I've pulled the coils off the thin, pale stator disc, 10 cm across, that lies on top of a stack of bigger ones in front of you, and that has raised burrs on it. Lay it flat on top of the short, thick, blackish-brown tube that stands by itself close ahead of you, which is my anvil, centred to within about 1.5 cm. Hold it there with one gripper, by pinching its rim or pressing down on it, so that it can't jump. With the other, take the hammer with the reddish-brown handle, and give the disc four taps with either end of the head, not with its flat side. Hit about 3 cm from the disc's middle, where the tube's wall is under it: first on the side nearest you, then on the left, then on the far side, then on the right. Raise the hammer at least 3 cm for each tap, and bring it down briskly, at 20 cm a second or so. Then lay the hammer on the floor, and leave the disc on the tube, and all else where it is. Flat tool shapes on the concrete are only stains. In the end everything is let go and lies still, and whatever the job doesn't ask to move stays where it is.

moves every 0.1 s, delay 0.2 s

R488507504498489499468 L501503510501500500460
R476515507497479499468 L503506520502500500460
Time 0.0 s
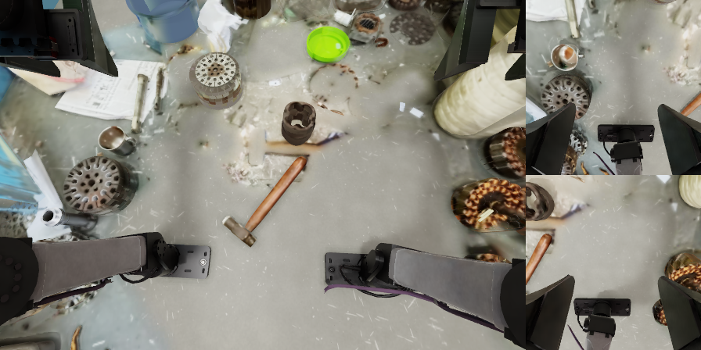C572 R573565308501589546600501496087 L436563315503589546600499495087

R456528510495461498480 L507512538503501501468
R440536512494447499500 L511518552504501501491
R430540508495438500500 L515523562505501501495
R427541505497434501500 L516524565507499501500
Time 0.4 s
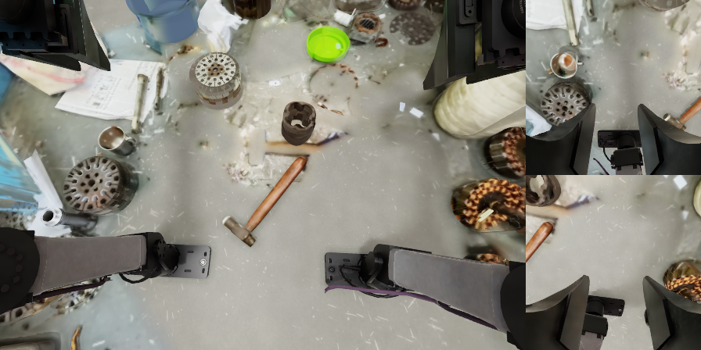C572 R562572309490592539597500525056 L439566323504588547600499492040

R426541496498433502500 L519524565508499501500
R425540490500432504500 L522524565509499501500
R426540481500433506500 L525526563509499501500
R427540474500434508500 L528527562510498500500
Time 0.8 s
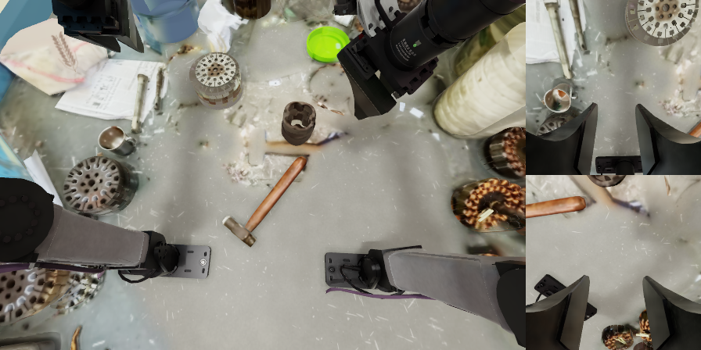C572 R538586308470594518560504580056 L445575341505587549600500490040

R431539465500435510500 L531529560510498500500
R433538459500436512500 L533530558510498499500
R439537450499438514500 L534531554510498499500
R442536444498439515500 L534532550509498498500
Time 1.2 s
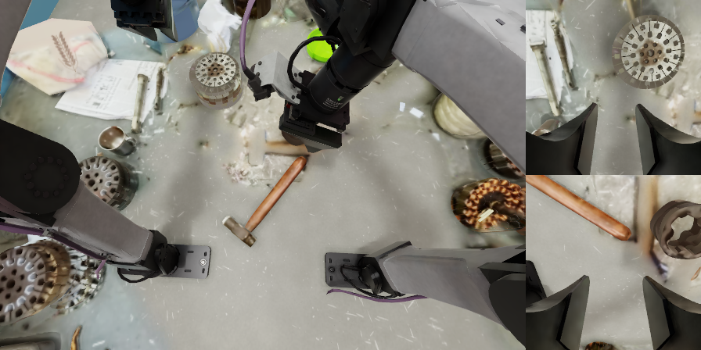C572 R517600298461592492497507600056 L455586358505584554599501489040

R452531443497445515500 L531527543509498498500
R460527445496451515500 L528524537508498498500
R472519455496462513500 L521518529507498499500
R479514463496471511500 L517514523506498499500
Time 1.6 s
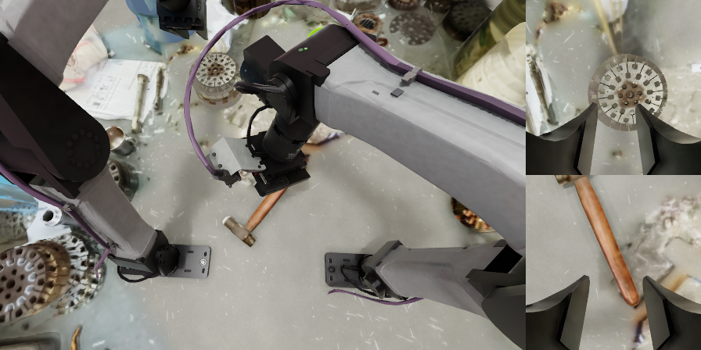C572 R501611281463587468441505581056 L465596369507581559599500488040

R488507476496482508500 L510509517505498500500
R493503484496490505500 L506506512504498500500
R497501489495495503500 L503505508502498500500
R499500489495496501500 L502506506
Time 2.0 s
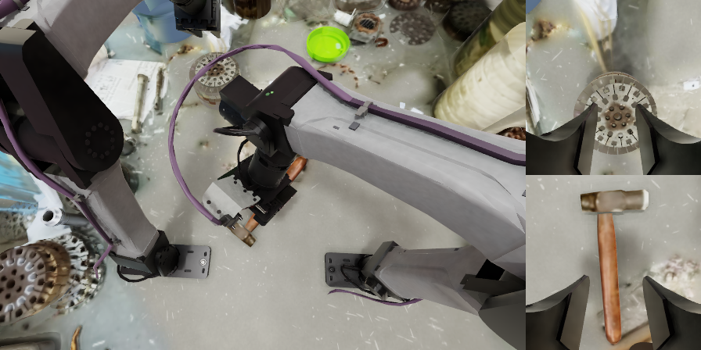C572 R496615274464584460425499566055 L469598374508578562599500488040

R501501488494497500500 L502506505
R501501488494497500500 L502506505
R501500488494498500500 L502506504
R501500488494498500500 L502506504
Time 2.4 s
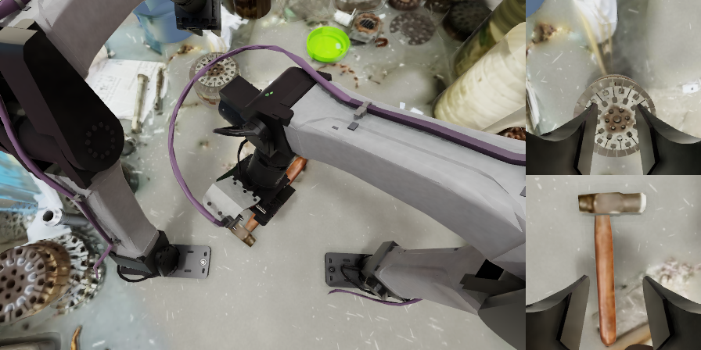C572 R495615275464584460424498564055 L469598374508578563599500489040

R501500488494498500500 L502506504
R502500488494498499500 L502506504
R502500488494498499500 L502506504
R502500488494498499500 L502506504
R502500488494498499500 L502506504
R502500489494498499500 L501505502
R502500489495499499500 L500503501
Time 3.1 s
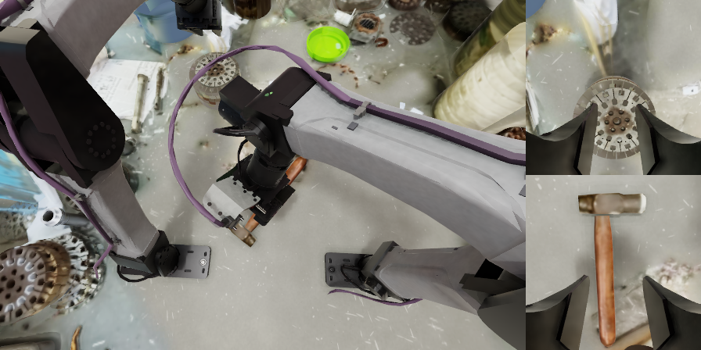C572 R495615274463584460423497564055 L470599375507577563599500489040

R503499490495499499500
R504499491496499499500
R504499492496500498500
R505499492496500498500
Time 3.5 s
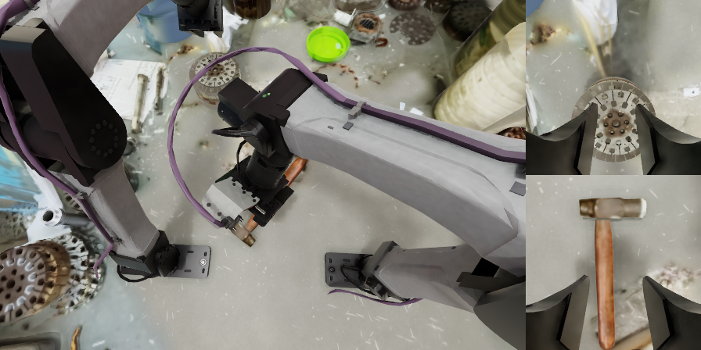C572 R494615274463583458423498563055 L470600375507577563599500489040

R505499492496500498500
R505499492496500498500
R505499492496500498500
R505499492496500498500
R505499493497500498500
R504500494497500498500
R503500496
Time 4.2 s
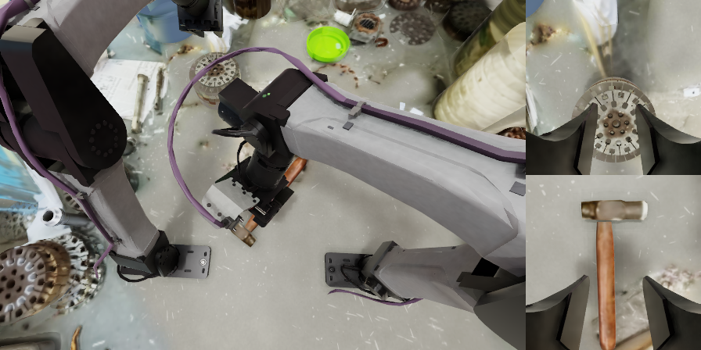C572 R495615273463582457423499563055 L470600375507577563599500490040

R502500497
R502500497
R502500498
R502500498
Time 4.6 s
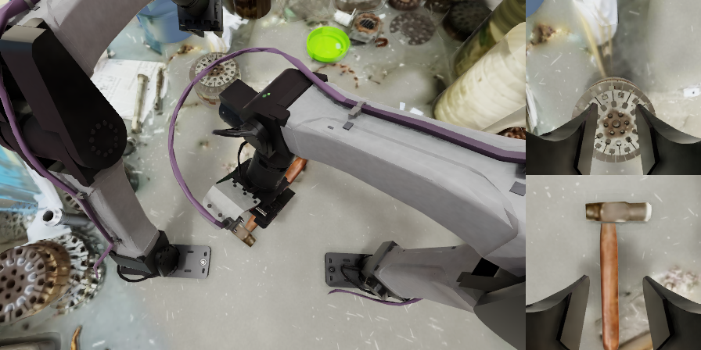C572 R495615272464582456423500563055 L470600375507577563599500490040

R501510494 L500507503
R500519490 L501515505
R498529488 L501525508
R492531492502501502500 L501532509
R489530500504502504500 L501529509
R488528506504503504500 L501523510
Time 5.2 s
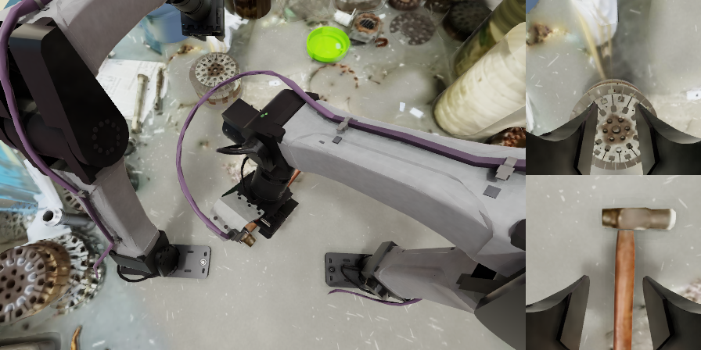C572 R498623266469582451421506561055 L470606376506578562599500490040

R488522510504503504500 L500515509503500500500
R488518510504502504500 L500511507503500499500
R489513509504502504500 L500510505
R492511507503502503500 L500511504
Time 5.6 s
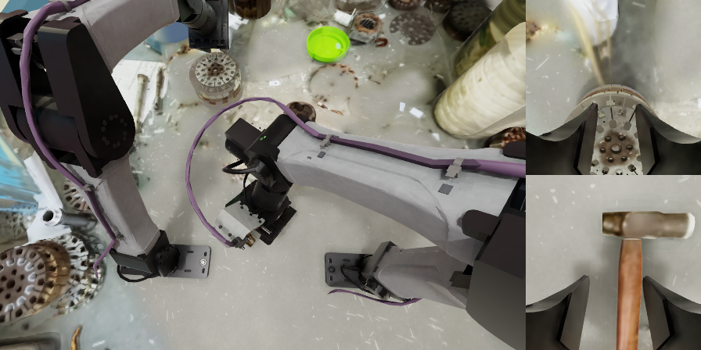C572 R497630266468582452421505562055 L470614377506578562599500490040

R493509506503502503500 L498513497495500501500
R493507506503502502500 L498517491489500501500
R493506506502502502500 L497516483482500502500
R493505506502502502500 L496517474476500503500
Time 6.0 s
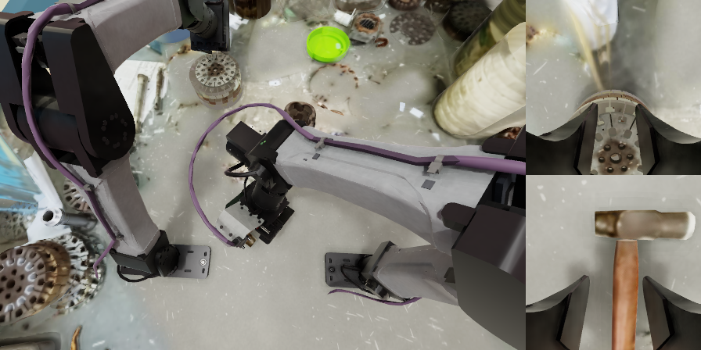C572 R496633266467582453421503562055 L470615378507577563599500490040

R494505505502502502500 L495517464478501502500
R495503505502502502500 L493517457482501502500
R495502504502502502500 L493516452484501502500
R495502505502502502500 L492516446484501502500
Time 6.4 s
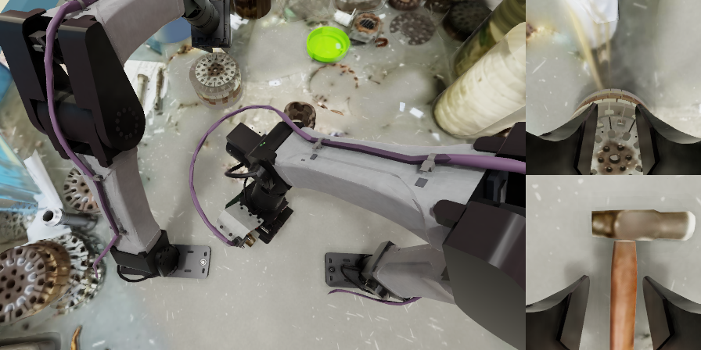C572 R496634266466582453421503562055 L471615379505581558600500491040

R495502505502502502500 L492516446485501502500
R495501505 L493516446485502502500
R495501505 L495515453485502502500
R495501505 L497515461485502502500
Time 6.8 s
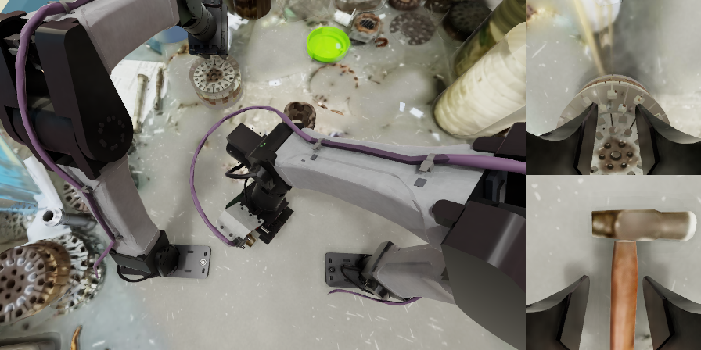C572 R496634266466582453421503562055 L469615371505581558600500492040

R495501504 L498500467488502502500
R495501504 L498485467491502502500
R496501504 L498470461496492493500
R496501503 L498454456502482485500
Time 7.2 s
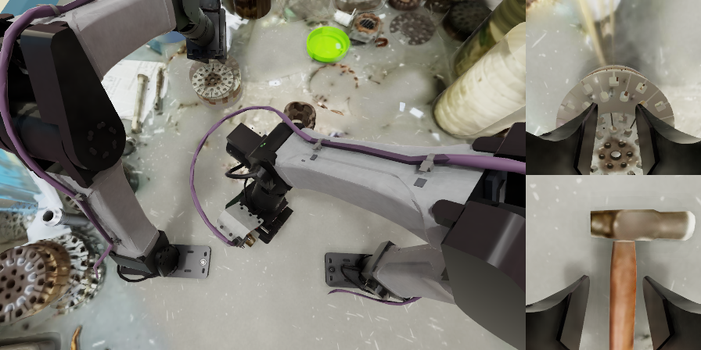C572 R496634266466582454422502562055 L468615370505582557600500492040

R496501503 L499455455506471474500
R497500503 L500461462510463466500
R497500503 L501471470513460460500
R497500503 L502477477515458457500
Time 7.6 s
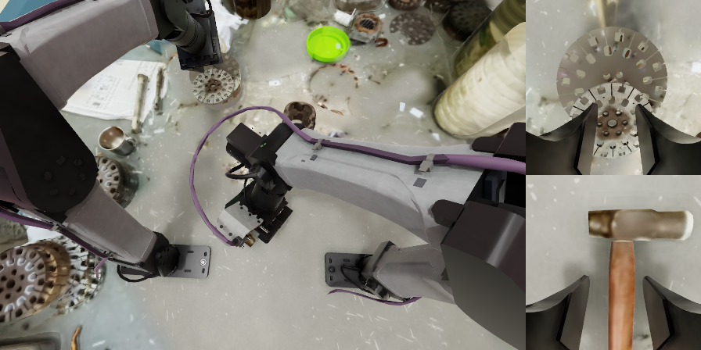C572 R496634267466582454422502562055 L468608355505581559598484514040

R497500503 L499475482517458454500
R497500503 L499469486519458452500
R497500503 L497467486520460450500
R498500502 L497467485521462448500
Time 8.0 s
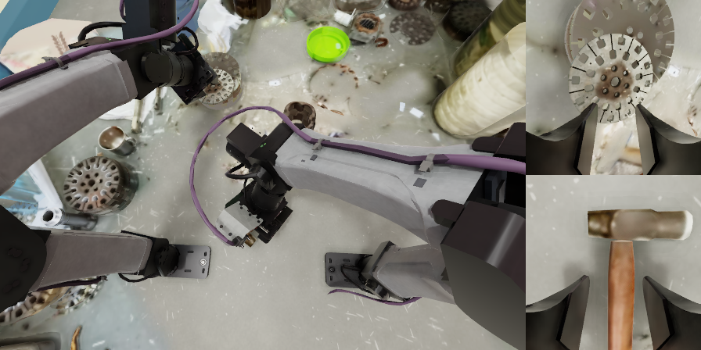C572 R495634267465582454422501562055 L466610342506574567571450549040

L496476488522469452500
L497483492523475457500
L500490500524485469500
L502491505525492479500
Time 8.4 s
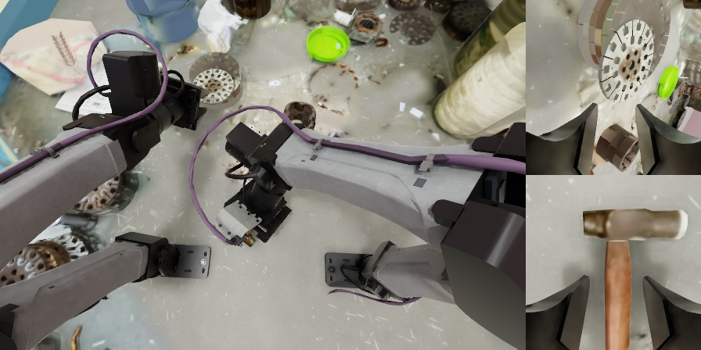C572 R495634267464582455422501563055 L463612333507561579524422558040

L502484507526497487500
L502481506525499491500
L502477504523501494500
L502474504520501495500
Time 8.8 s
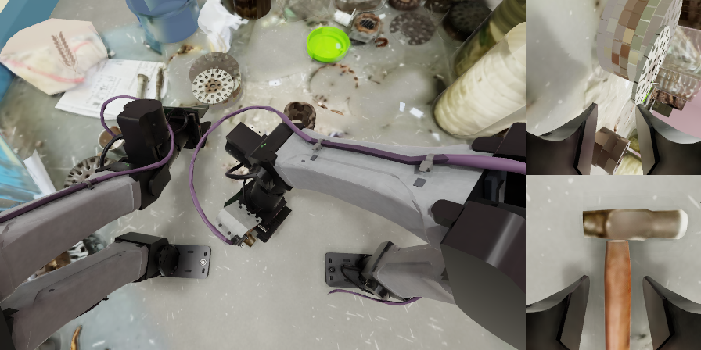C572 R495634267464582455422501563055 L463620329508549587507413549040

L502473506516501497500
L502474507513501497500
L502479506509501498500
L502485504506502498500
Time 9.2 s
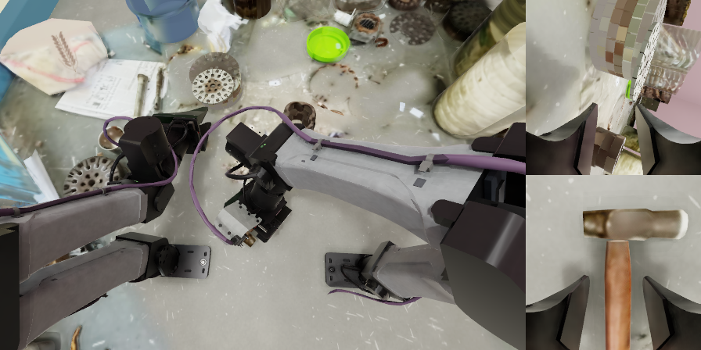C572 R495634267464582455422501563055 L463617329509539592505408538040

L502488502505502499500
L501489502505501499500
L501489502504501499500
L501490502504501499500
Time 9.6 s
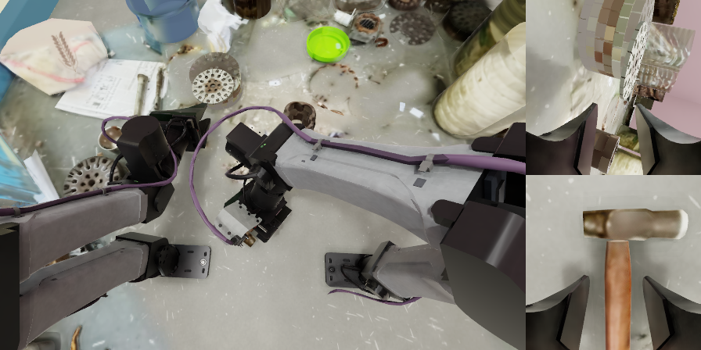C572 R495634267464582455422501563055 L463616330509536593504407536040

L502490502504502499500
L502490502504502499500
L501490502504501499500
L501491502503501499500
L501491502503501499500
L501491502503502499500
L501491502503502499500
L501491502503501499500
L501491502503501499500
L501491502503501499500
L501491502503501499500
L501491502503502499500
L501491502503501499500
L501491502503501499500
L501491502503501499500
L501491502503501499500
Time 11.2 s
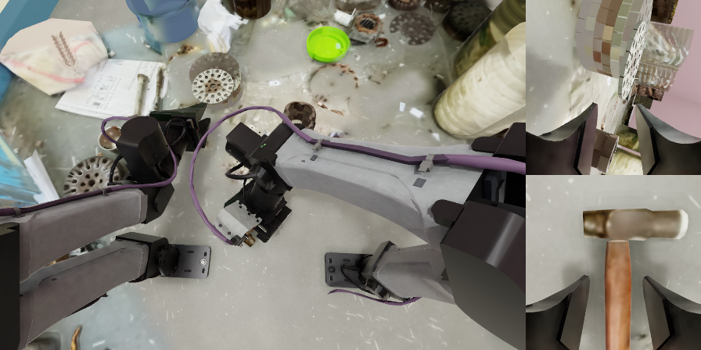C572 R495634267464582455422501563055 L463616330509536593504407536040

L501491502503501499500
R500500500500500500460 L502489508504501499508
R500500500500500500460 L503487513505501499508
R500500500500500500460 L504485519506501499505
R501500499500500499473 L504483524507501499500
R501500499499500499473 L505481525507501499500
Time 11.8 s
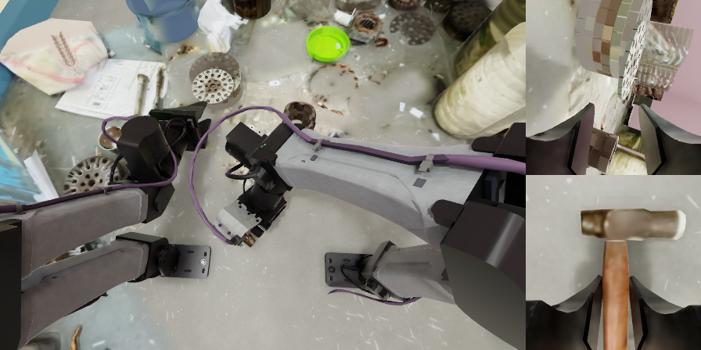C572 R495634267464582456422500563027 L463616331510536593504407536047

R501500499500500499473 L504483523507501499500
R498488501 L503487521506501499500
R496476503 L503491520505501499500
R494453505 L503491519505501499500
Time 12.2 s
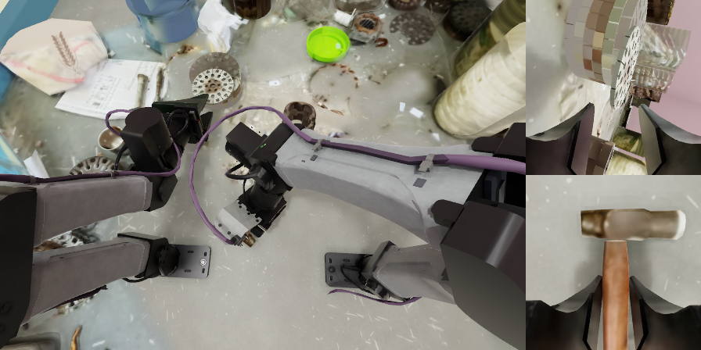C572 R495634267464582456422500563027 L464616336510534593504406534047

R491431507 L503490518505501499500
R492415505499502502490 L501493511504501499500
R499408499498504502490 L500498504502500500500
R510415497492518501490 L499497503
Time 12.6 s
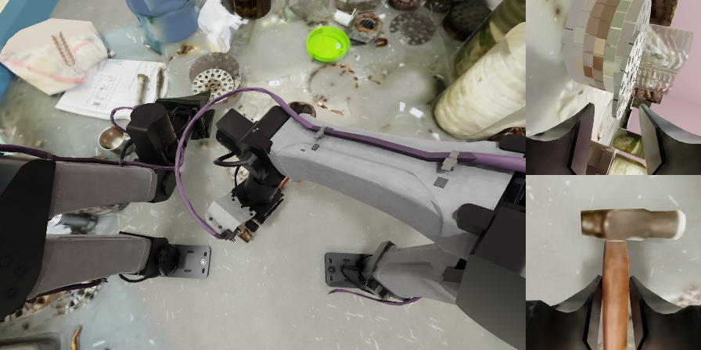C572 R491621272465583458423499563027 L464617338510534593503406534047

R516423500487530500490 L500497502
R515443508483542502490 L500498502
R509457516481548505490 L500498502
R501467519480548508490 L500498502
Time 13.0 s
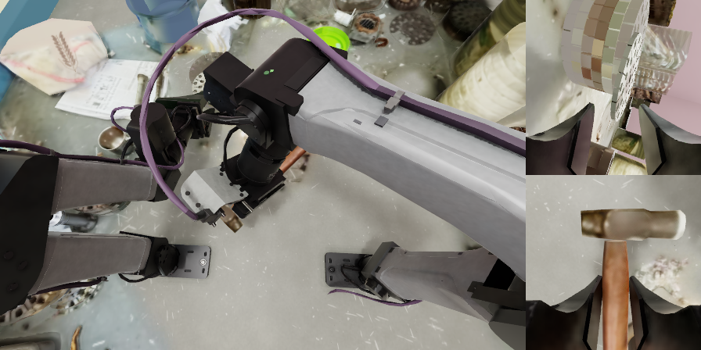C572 R494601275456582464439502579027 L464617338510534594503406534047

R495470522480548512490 L499498502
R491472522482542514490 L500498502
R489472522485537516490 L500498502
R487471519489528516490 L499498502
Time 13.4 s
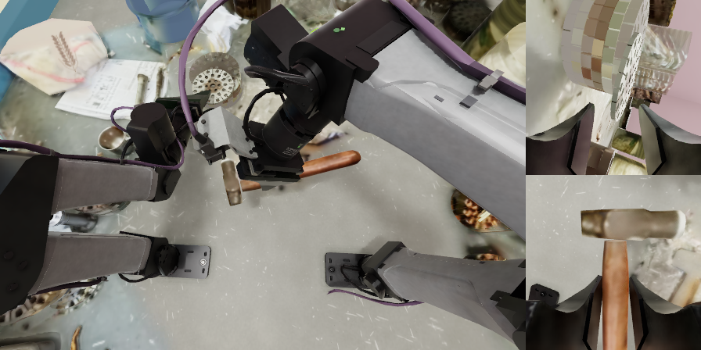C572 R499597281441577476485519597027 L464617338510534594503406534047

R486472516493521516490 L499498502
R486474511497512514490 L500498502
R486477508500506513490 L500498502
R487478506502502512490 L500498502
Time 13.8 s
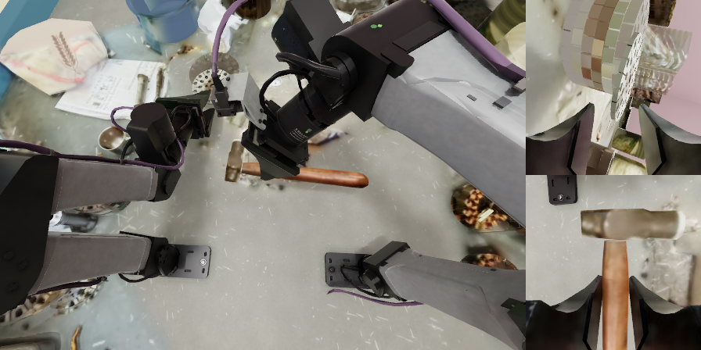C572 R499595285432572484510530595027 L464617338510534594503406534047

R489479506503500511490 L500498502
R489479506504500511490 L499498502
R490479506505499511490 L500498502
R490479506505499511490
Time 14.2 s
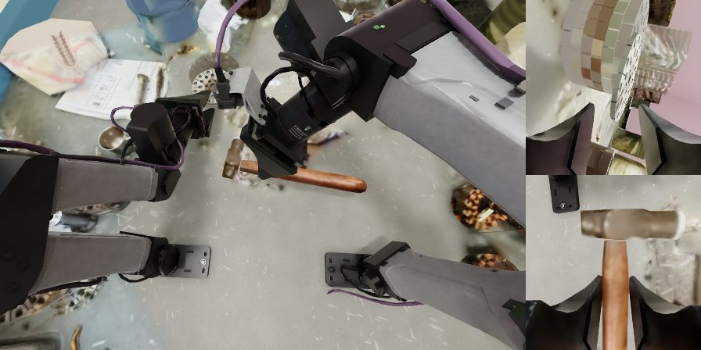C572 R498594285431571484512532594027 L464617339510533594503406533047

R490480506505499511490
R490480506505499511490
R490480506505499511490
R489479507505499511490
R489480506505499511490
R490481506505499510490
R491483505504499508490
